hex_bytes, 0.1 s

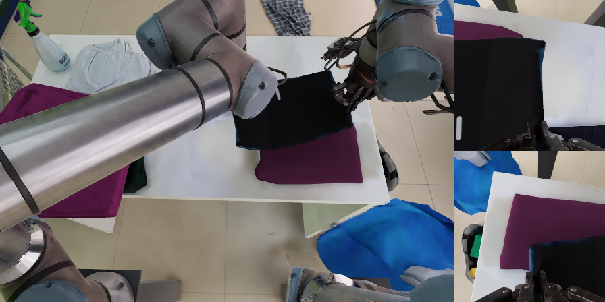R 292 570 381, 7 100 1, -99 7 -15, 9. L 6 569 417, 7 100 1, -99 7 -15, 9. Camera 749, -2 91 41, 100 2 0

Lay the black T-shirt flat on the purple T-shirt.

82E7E08288007FD813FFF8177D98267F47F3812FF3
